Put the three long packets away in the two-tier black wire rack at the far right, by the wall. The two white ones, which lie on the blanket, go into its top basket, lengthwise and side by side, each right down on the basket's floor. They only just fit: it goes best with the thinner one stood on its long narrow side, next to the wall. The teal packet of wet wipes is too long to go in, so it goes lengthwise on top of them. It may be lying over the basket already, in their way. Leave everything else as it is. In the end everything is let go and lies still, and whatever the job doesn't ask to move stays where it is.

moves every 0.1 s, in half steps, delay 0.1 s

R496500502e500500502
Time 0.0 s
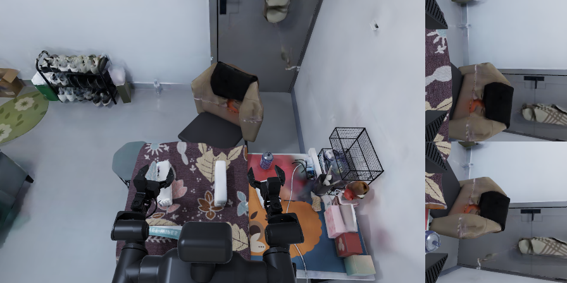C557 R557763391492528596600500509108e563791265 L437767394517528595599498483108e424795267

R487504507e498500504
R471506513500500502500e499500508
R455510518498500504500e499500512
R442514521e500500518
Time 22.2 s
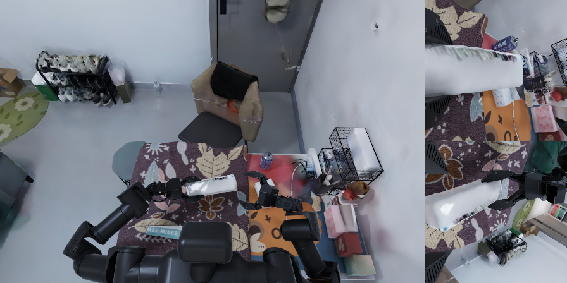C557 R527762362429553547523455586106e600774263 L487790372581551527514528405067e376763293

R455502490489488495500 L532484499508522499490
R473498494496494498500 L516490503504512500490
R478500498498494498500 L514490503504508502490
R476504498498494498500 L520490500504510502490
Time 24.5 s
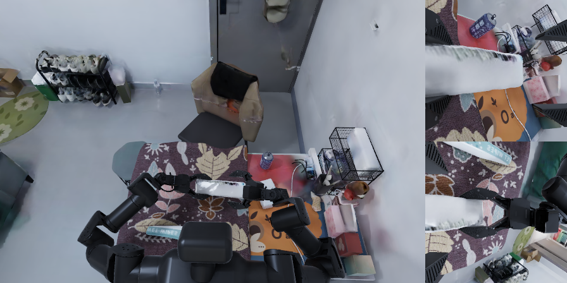C557 R513765360427561532510463592106e603770281 L498787371585551510490535407067e384766304

R484546520496500502500
R483546516
R487544515
R491540513
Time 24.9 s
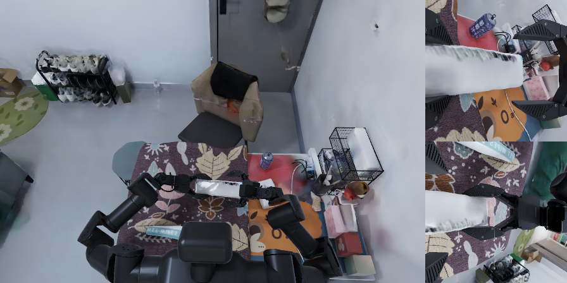C557 R510774365427560531510464593106e602771280 L498787371585551510490535407067e384766304

R495538513
R495536511
R496522504498502500460
R498508500498502500460
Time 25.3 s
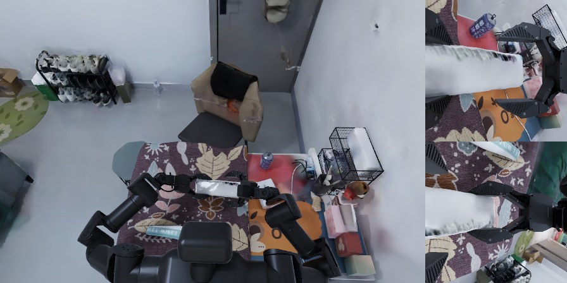C557 R509781367427561531510465593104e601772279 L498787371585551510490535407067e384766304

R500502500500500500460
R498500500500500500460
R498498500500500500473
R498500498500500500476
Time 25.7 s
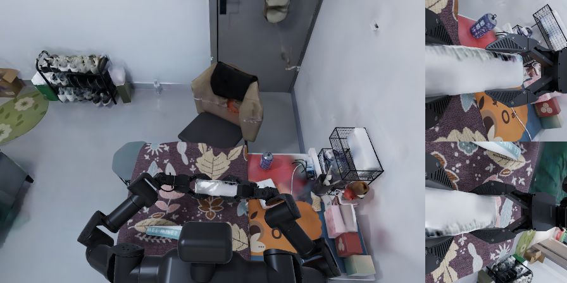C557 R509781367427561531511465593068e600773279 L497787371585551510490535407067e384766304

R498500498500500500478
R498500498500500500478
R498500498500500500478
L502498500500500500540
L502498500500500500540
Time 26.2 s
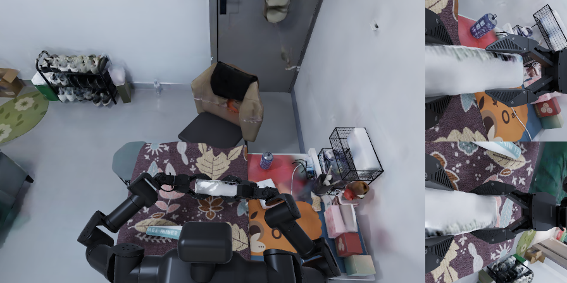C557 R509781367427561531511465593066e600773279 L497787371585551510490535407069e384766304

L500500500500500500537
L498504500498498502520
L498504500498498502507
hold
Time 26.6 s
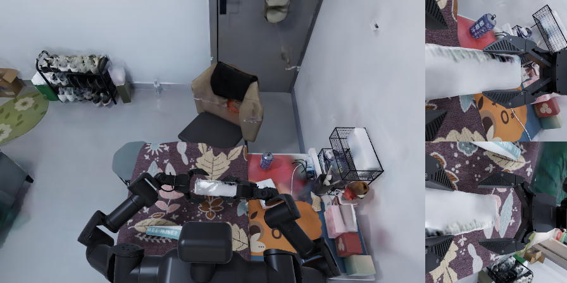C557 R509782367427561531511465593066e600773279 L498787371585551510490535407108e384766304

hold
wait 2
L474486498
L451472494
L437466496
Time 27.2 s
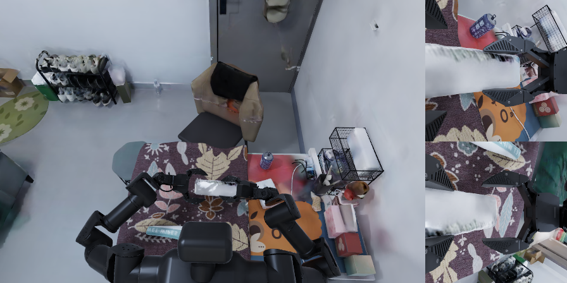C557 R509781367427561531511465593066e600773279 L495785370585551510490534407108e382764303

L441466493
R505490528 L438472502498492500500
R509480555 L436478508494486501500
R527472558500506502490 L437486518488478501500
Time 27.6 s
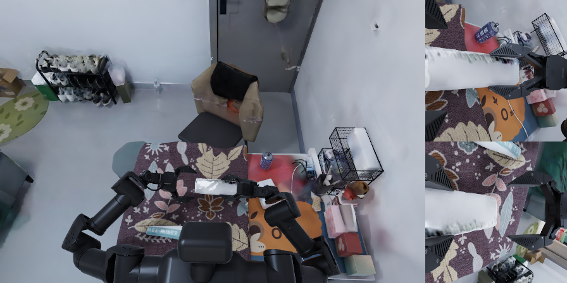C557 R510780370427561531511466593066e600772281 L482778370585551512494533406108e374757298

R540472544498510504490 L438488528486470501500
R557474531498516504490 L439490532484468503500
R567476524499520506490 L441490536482468506500
R568478516499520506490 L443488537482468504500
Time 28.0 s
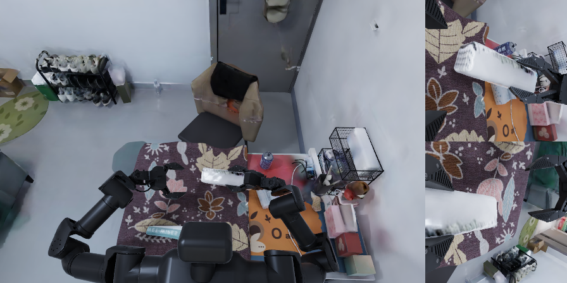C557 R519775378428560536519467592066e600771284 L470776376580555524514522403108e368750293

R568480516498520504490 L443486537484468503500
R566480514498520504490 L439488538484470503500
R566480514497520506490 L439488534484470503500
R566478514497520506490 L435488534486468501500
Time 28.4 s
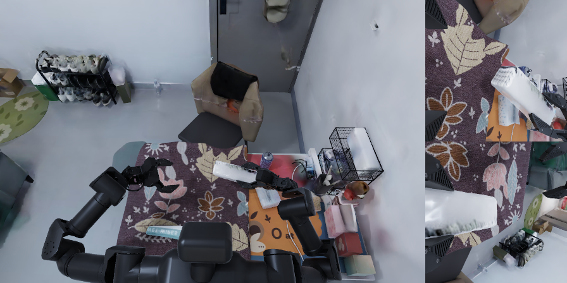C557 R532771382432558546534469589066e601772280 L458774383573560534535510407108e366745292

R568476516499520506490 L435488532488470499500
R566476514498520504490 L432494526488472497500
R566478514498520504490 L430496523490472497500
R566476514498518504490 L428498521490472497500
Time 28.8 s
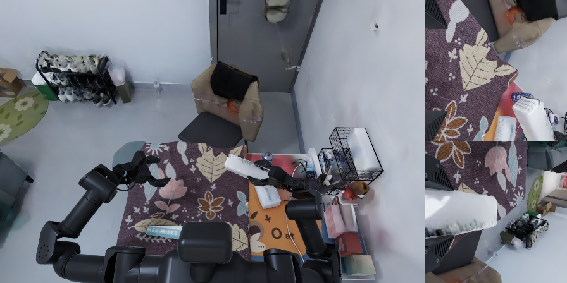C557 R546766385438556554547472584066e602772278 L445771389565562543554501416108e364742290

R566478516498518504490 L427500517489472495500
R568478516498520504490 L427498515489472495500
R568474516498520504490 L427500513490474497500
R568472516498518504490 L429498511490474497500
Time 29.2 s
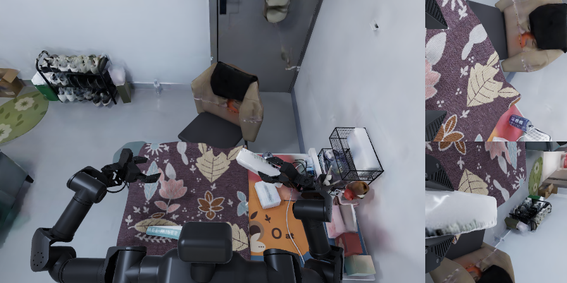C557 R559762387444555561559475577066e603771278 L431771392558564550569493428108e362740285

R568472516498518504490 L428498509489472495500
R568474516498518504490 L428494509491472495500
R568474516498518502490 L428494507492472497500
R570472516498516502490 L428494507490472497500
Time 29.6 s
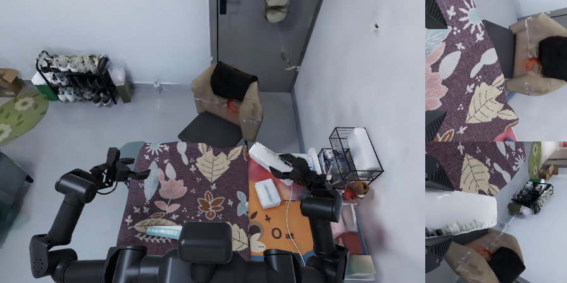C557 R572757390450555567569478569066e605768279 L416770394549567556582487444108e363742283

R570472516498516502490 L428494507490472497500
R570472516498518504490 L428490509490472499500
R568472514498518504490 L430490506490472499500e491472495
R570472514498516502490 L428490509490472497500e487460493
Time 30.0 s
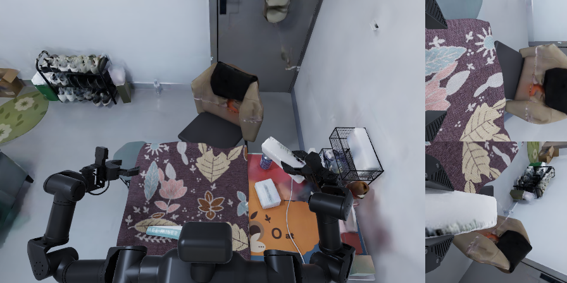C557 R586752393457555572577481561066e608764282 L402769395539571559591482462108e363742283

R570472516500516502490 L423496509488470499500
R570472516500516502490 L425498511488470499500
R570474514498516504490 L429494513488470499500
R570474516498516504490 L457496510492482499500e492458501
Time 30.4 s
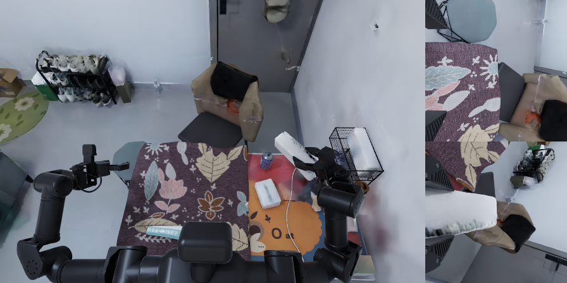C557 R599747396464555575584483552066e610760284 L388768397527575560596478484108e361735283

R570474516500516502490 L482500504e496474496
R570476516500516502490 L498506496
R570478516498516504490 L500504498
R570478516498516504490
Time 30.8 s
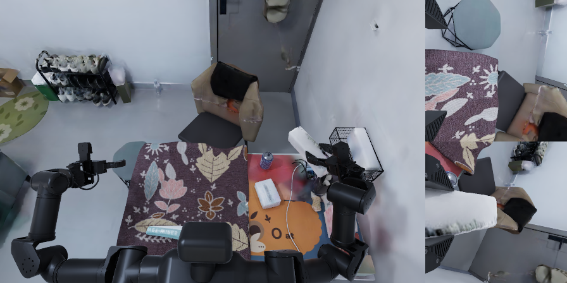C557 R612743398471555578589485544066e613756286 L384767397524576560597478489108e360730283

R568478516498516504490
R568480516498516504490
R570480516500518504490
R570480514500518504490
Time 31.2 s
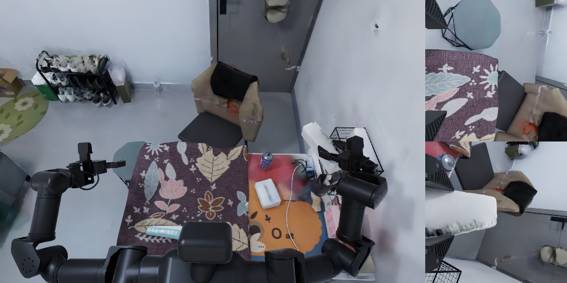C557 R627738402479555581594489532066e615749290 L384767397524576560597478489108e360730283

R568482514501516506490
R570482514501516506490
R570484516499516506490
R572484515499518506490 Le498488496
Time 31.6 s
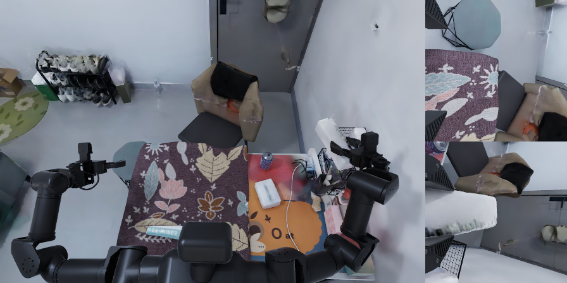C557 R641735404487554583598493521066e616744293 L384767397524577560597478490108e360730283

R572484513501518506490 Le498488496
R541490508500510502490
R537492505500510502490
R543494506500512504490
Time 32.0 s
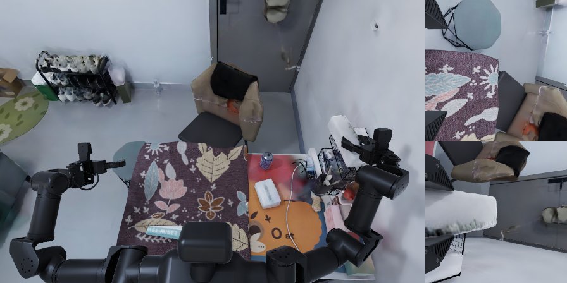C557 R653733406493554584599496511066e617739296 L384767397524577560597478490108e360729282

R545494506500512504490
R525494506500506502490
R520498502498506502490
R524500502498506502490
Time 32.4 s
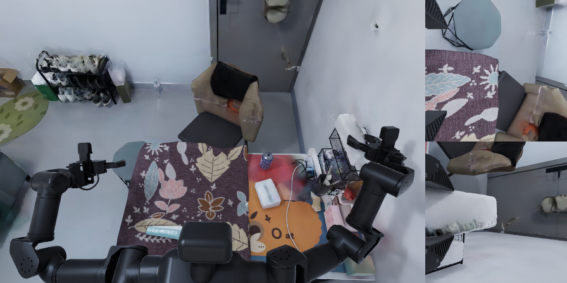C557 R659732408497554584600498504066e617736298 L384767397524577560597478490108e360729282

R524500502500508500490
R520498502500506500490
R514500501500504502490
R516500501500504502490
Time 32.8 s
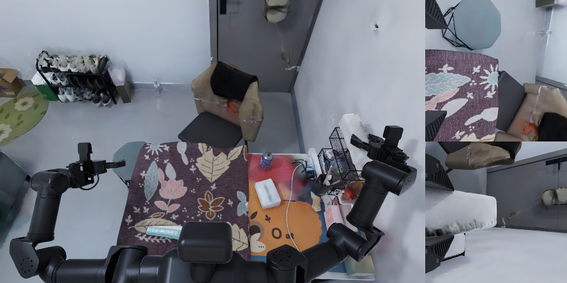C557 R663732408501554584600499500066e617734299 L384767397524577560597478490108e360729282

R516500501500506502490
R516500503
R508500503
R504502502
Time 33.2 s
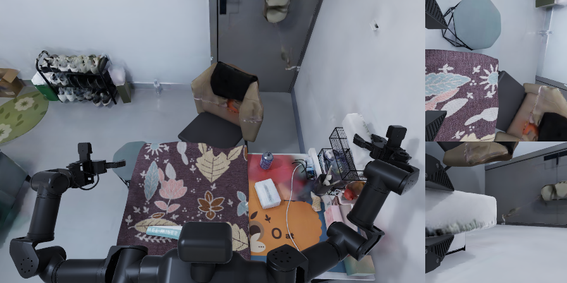C557 R666732408502554584600500497066e617733300 L384767397524577560597478490108e360729282

hold
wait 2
R502514498498502500490
R502526498
R500532498498504500490
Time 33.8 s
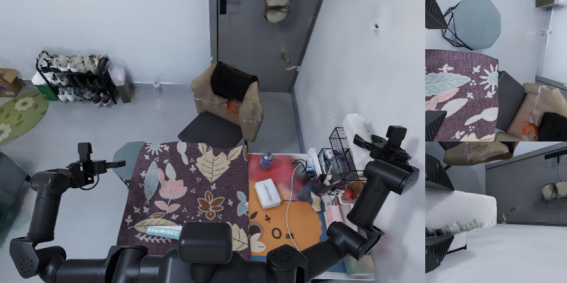C557 R667732408503554584600500496066e617733300 L384767397524577560597478490108e360729282

R500532498
R498532498
R500532498
R500530498
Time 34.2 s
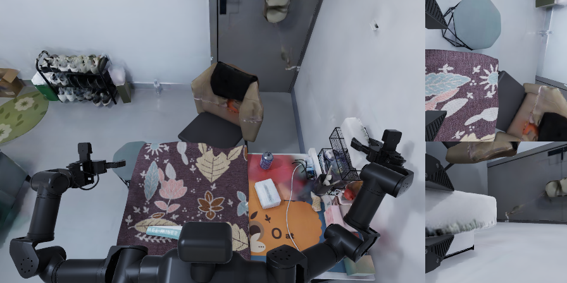C557 R667739407504555583600500495066e616738299 L384767397524577560597478490108e360729282

R500524498
R500520498
R502512498
R502510500
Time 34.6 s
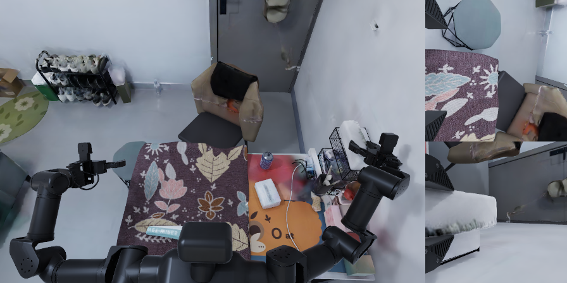C557 R667744407504555583600500495066e615742299 L384767397524577560597478490108e360729282

R500512500
R500516498
R500516498
R502510498
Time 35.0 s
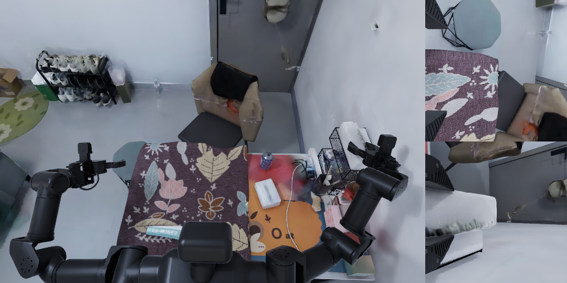C557 R667746407504555583600500495066e614743298 L384767397524577560597478490108e360729282

R502504500
hold
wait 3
R500514500
R500526498
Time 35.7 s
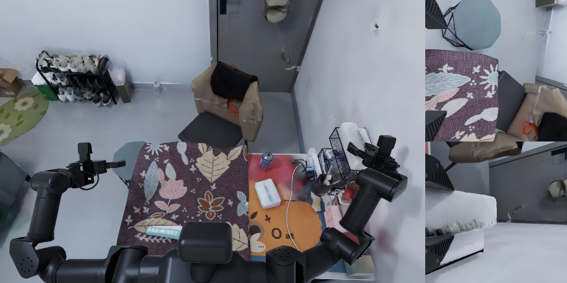C557 R667747407504555583600500495066e614744298 L384767397524577560597478490108e360729282

R500532498
R502528498
R502524498
R502520496
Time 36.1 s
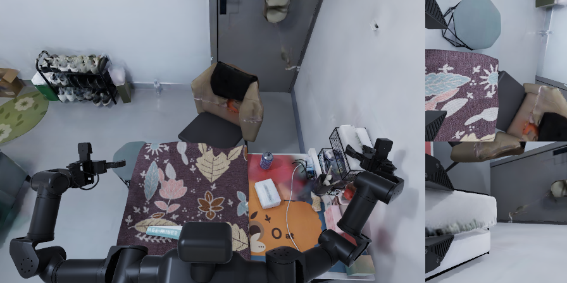C557 R667752407504555583600500495066e613747297 L384767397524577560597478490108e360729282

R502512496500502500514
R502510498500502500512
R502508498498502500509
R506508495
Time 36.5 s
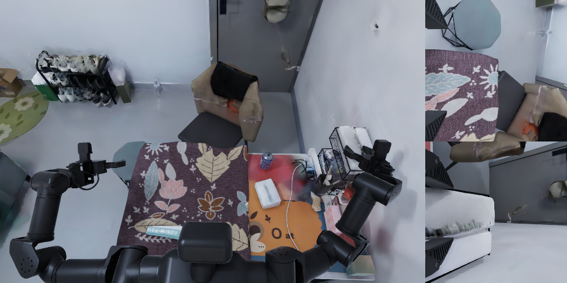C557 R666754407504554584600500495074e612749297 L384767397524577560597478490108e360729282

R504508496
R504508496
R504506496
R501458494502500498508
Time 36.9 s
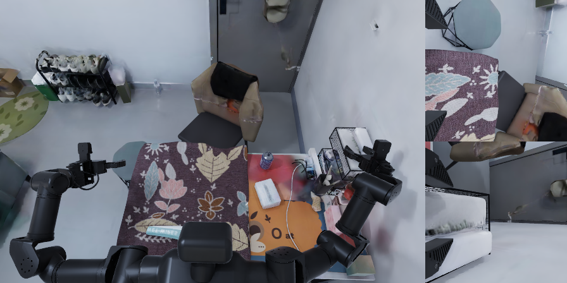C557 R667754407505554584600500495076e613749297 L384767397524577560597478490108e360729282

R499410490504498496508
R501386492511496487528
R499388494518494480525
R496438498511494489518
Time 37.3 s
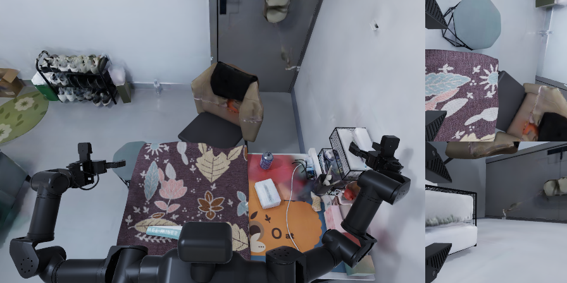C557 R668739405507551586600494495093e615744296 L384767397524577560597478490108e360729282

R496478498504498498507
R494494503
R492494505
R494494503
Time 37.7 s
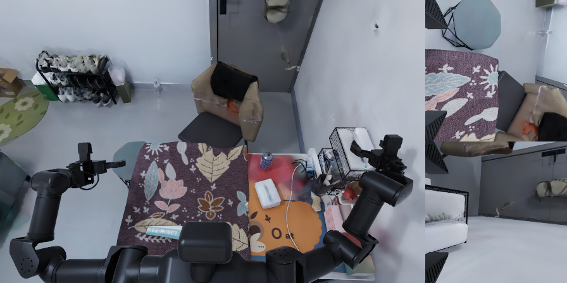C557 R668734404508548587600492495106e616744295 L384767397524577560597478490108e360729282

R494496503
R496496502
R496498502
hold
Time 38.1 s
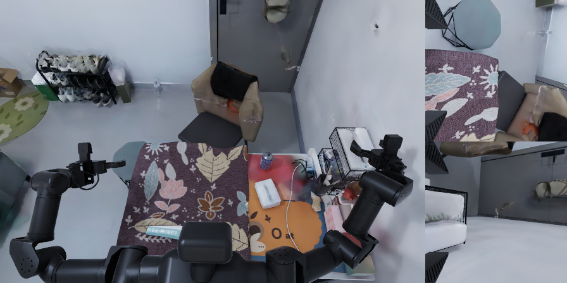C557 R668734404508548587600492496106e616744295 L384767397524577560597478490108e360729282

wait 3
R499514490494500503479
R498528480486500505479
R500536476482500504462
R500538476482500504472
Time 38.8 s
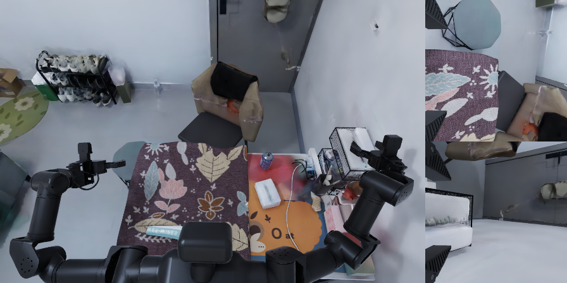C557 R667737402506552585600494497087e617742294 L384767397524577560597478490108e360729282

R500540476482500506463
R500540474482502506474
R500540474482502506462
R498540476482500506473
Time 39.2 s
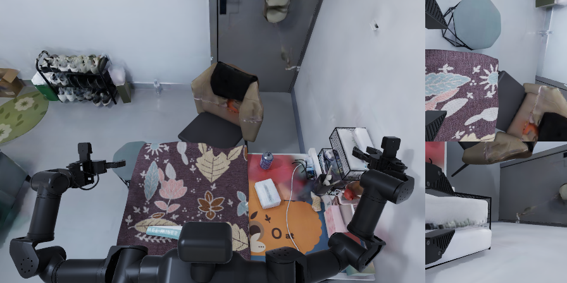C557 R666744398504562578600497497046e618740292 L384767397524577560597478490108e360729282

R502538482488500503479
R503536490492502503490
R501532494
R504528496
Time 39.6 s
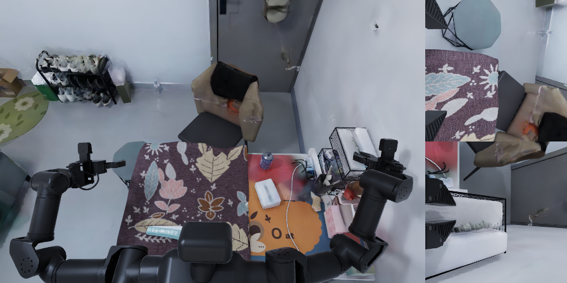C557 R665751395502568574600500498021e619739291 L384767397524577560597478490108e360729282

R504528496
R504526496
R502522498
R502516498
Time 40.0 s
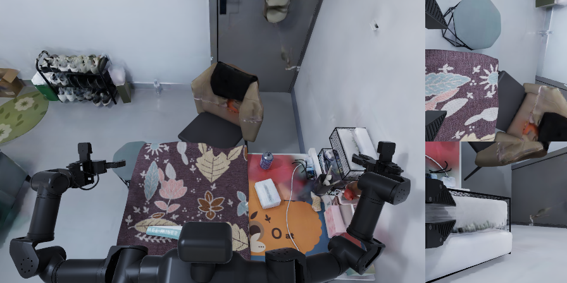C557 R666754395502567574600500498020e618742290 L384767397524577560597478490108e360729282

R502468502500500500500
R503422506
R505420512510500495524
R508444517517502492524
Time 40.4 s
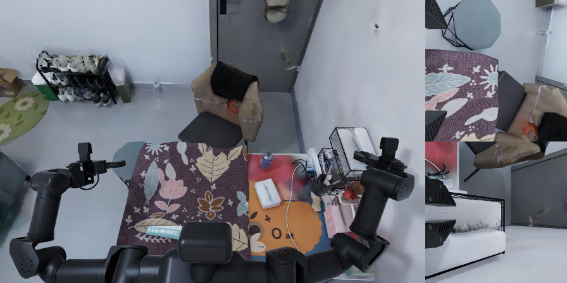C557 R665749395501568573600500498020e619737292 L384767397524577560597478490108e360729282

R502472522516500495539
R502472522516500495528
R506470520517500492538
R504470520518500494526
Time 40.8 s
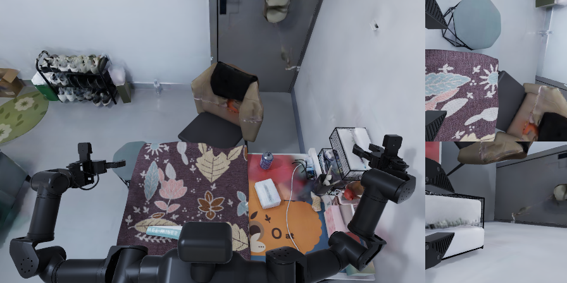C557 R666738400505557582600495498063e618739293 L384767397524577560597478490108e360729282

R504472520518500494537
R504470520518500494527
R503484510510500497518
R502496502502500500507
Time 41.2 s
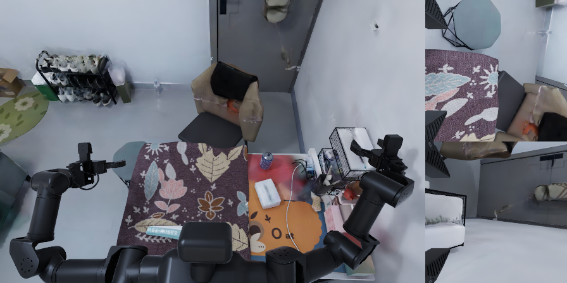C557 R666732404506547588600491498102e616744295 L384767397524577560597478490108e360729282

hold
hold
R504502500
R504502500
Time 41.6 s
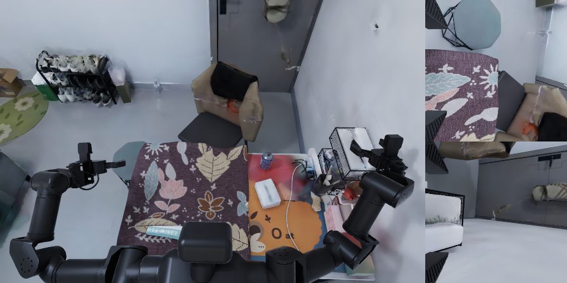C557 R666732404506546588600491498106e616744295 L384767397524577560597478490108e360729282

hold
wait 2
R471512515498492496500e496508500
R384548551493468487500e490526497
R260606581486434477500e479552492
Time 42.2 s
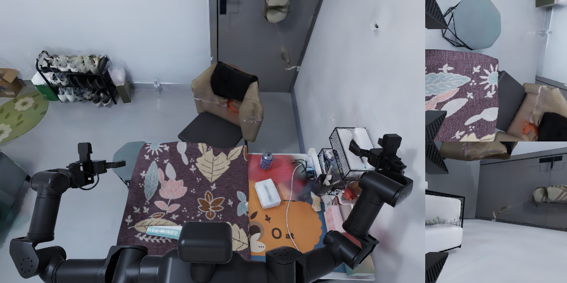C557 R665732405505547588600490499106e616744295 L384767397524577560597478490108e360729282

R320592553489452485500e483540494
R256628529487438489500e479550486
R119672489485402491500e469568473
R206648475484426497500e474554480
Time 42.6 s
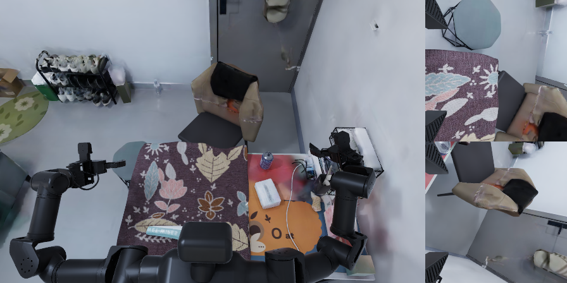C557 R611754417469554578585479548106e612753293 L384767397524577560597478490108e360729282

R204642409485426507500e473554468
R303574430495450507500e484534475
R221606353486430517500e472550462
R324552398495454513500e483530473
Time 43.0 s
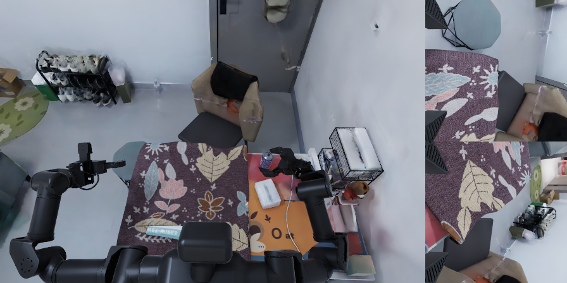C557 R555778402434557549552487584106e606764288 L384767397524577560597478490108e360729282

R278560334488442523500e475540464
R281526309491440529500e476536458
R350522359490458521500e481526472
R435506430495480511500e491512485
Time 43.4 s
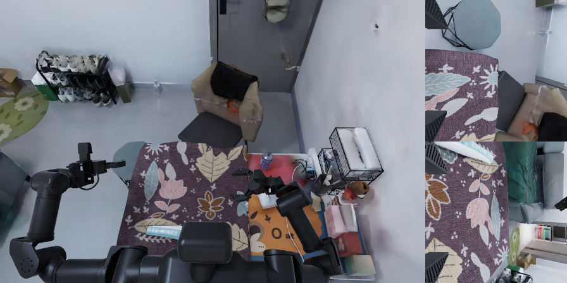C557 R513787371413547515516499599106e602770281 L384767397524577560597478490108e360729282

R473498470498492504500e495506494
R484500481
R498500496
hold
